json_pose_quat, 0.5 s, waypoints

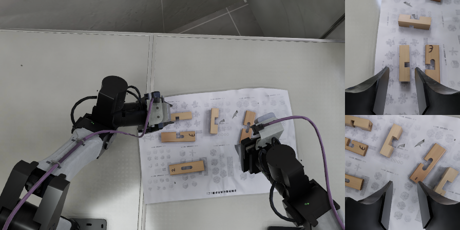R 239 -139 78, 66 41 -62, 42 -90 -15, 39. L 312 57 59, 15 -91 -39, -99 -14 -6, 40. Camera 146 42 1028, 17 1 -99, 4 -100 0
{"right": {"position": [0.239, -0.139, 0.078], "rotation": [0.159, -0.886, -0.165, -0.404], "gripper": 0.039}, "left": {"position": [0.312, 0.057, 0.059], "rotation": [0.342, 0.617, -0.560, 0.435], "gripper": 0.040}}

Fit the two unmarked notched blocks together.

{"right": {"position": [0.253, -0.192, 0.082], "rotation": [0.057, -0.891, 0.048, -0.448], "gripper": 0.040}, "left": {"rotation": [0.341, 0.619, -0.559, 0.434]}}
